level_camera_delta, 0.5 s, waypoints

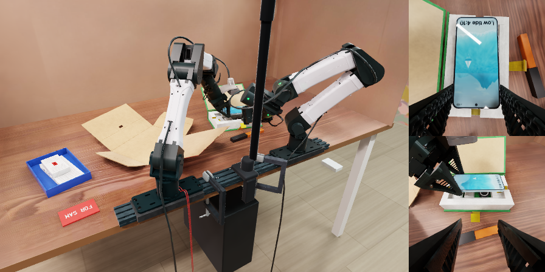R 178 482 998, -25 58 78, 96 3 28, 56. L 87 504 1104, 46 88 14, 30 -1 -95, 71. Camera 565, 0 49 87, 100 0 0

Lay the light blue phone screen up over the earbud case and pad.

R502502500501499498500 L498502501503504497458
